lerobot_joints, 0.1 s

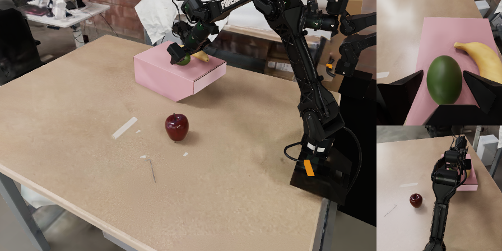R joints -25 130 99 -24 -11 -13, 526 -207 140, 58 -7 -81, -14 -99 -1, 78. Camera 27 636 617, 37 -68 -63, -87 -49 2
{"j1.pos": -24.7, "j2.pos": 130.5, "j3.pos": 98.9, "j4.pos": -23.8, "j5.pos": -10.9, "j6.pos": -12.8, "grip.pos": 97}

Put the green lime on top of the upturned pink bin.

{"j1.pos": -24.8, "j2.pos": 129.0, "j3.pos": 98.9, "j4.pos": -25.3, "j5.pos": -10.9, "j6.pos": -13.0, "grip.pos": 98}
